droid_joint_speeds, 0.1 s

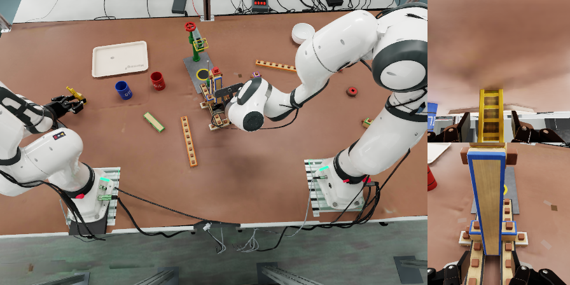R joints 33 15 29 -136 -101 144 132, 323 -51 113, 67 22 -71, 31 -95 0, 58. L joints 38 20 1 -152 -108 122 -9, 434 644 41, 76 -41 -50, 47 88 0, 57. Camera -257 11 1030, 39 -1 -92, -5 -100 -1

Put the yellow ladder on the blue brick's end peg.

[0.00, 0.00, 0.00, 0.00, 0.00, 0.00, 0.00, 0.36, 0.01, -0.01, -0.01, 0.00, 0.00, 0.00, 0.00, 0.36]
